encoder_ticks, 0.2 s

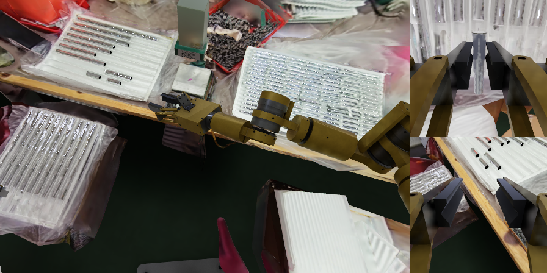R joints -20 69 21 -81 42 49 40, 601 33 165, 58 62 -53, 67 -73 -13, 39. L joints 56 49 -69 -82 -46 105 -11, 422 592 -79, 0 -1 -100, -25 -97 1, 15. Camera 151 -36 915, 40 -7 -91, -8 -100 5
1821,2835,2285,1122,2526,2602,2505,39,2684,2607,1257,1116,1528,3240,1925,15

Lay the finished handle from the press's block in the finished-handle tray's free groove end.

1818,2811,2309,1145,2569,2587,2554,40,2684,2607,1257,1116,1528,3240,1925,0
